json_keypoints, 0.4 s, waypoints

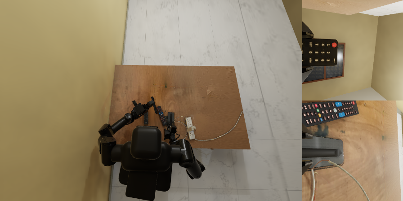R 256 -235 64, 82 -4 -57, -7 -100 -3, 33. L 442 -33 257, 57 -80 17, -5 17 98, 44. Camera 66 -30 1509, 30 1 -95, 2 -100 -1
{"right": {"points": [157.7, -229.5, 132.6, 257.8, -208.0, 64.7, 254.1, -261.0, 63.2]}, "left": {"points": [374.0, 63.1, 237.0, 441.0, -27.8, 288.8, 444.0, -38.9, 225.4]}}

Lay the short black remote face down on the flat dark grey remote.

{"right": {"points": [195.6, -240.6, 194.9, 280.5, -180.6, 127.4, 284.5, -239.7, 108.4]}, "left": {"points": [374.0, 63.1, 237.0, 441.5, -29.5, 278.9, 443.5, -37.2, 235.0]}}
